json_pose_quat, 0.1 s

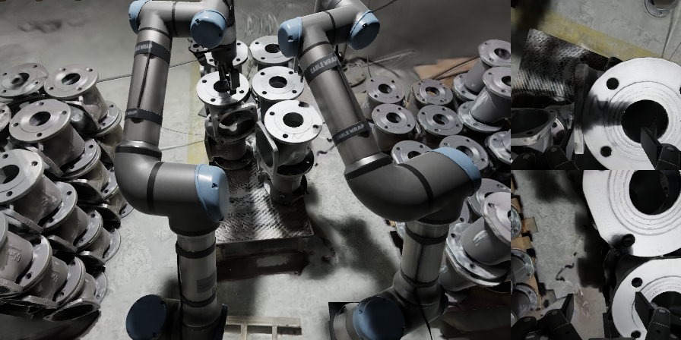R 675 -163 452, 11 1 -99, -1 100 1, 73. L 655 115 442, 0 0 -100, 88 47 0, 78. Camera -99 9 1069, 56 2 -83, 1 -100 -1
{"right": {"position": [0.675, -0.163, 0.452], "rotation": [0.055, -0.003, 0.998, 0.004], "gripper": 0.073}, "left": {"position": [0.655, 0.115, 0.442], "rotation": [0.001, -0.515, -0.857, -0.001], "gripper": 0.078}}

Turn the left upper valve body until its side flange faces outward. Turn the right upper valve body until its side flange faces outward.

{"right": {"position": [0.746, -0.116, 0.443], "rotation": [0.102, -0.256, 0.961, 0.028]}, "left": {"position": [0.656, 0.114, 0.441], "rotation": [0.001, -0.513, -0.858, 0.000]}}
